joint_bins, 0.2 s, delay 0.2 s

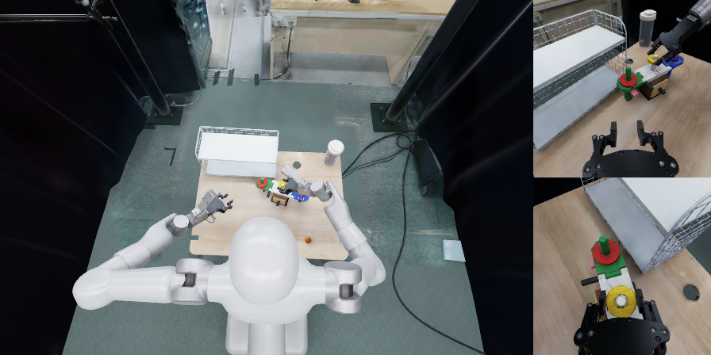R joints 20 32 -34 -95 12 41 39, 463 -64 162, 37 60 -71, 86 -52 1, 46. L joints 8 81 37 -116 -54 -7 -7, 364 195 216, 62 -63 -47, -71 -70 0, 31. Camera -17 -4 1415, 38 2 -92, 3 -100 -1

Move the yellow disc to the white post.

128 126 127 133 127 124 127 0 128 128 128 128 128 128 128 114
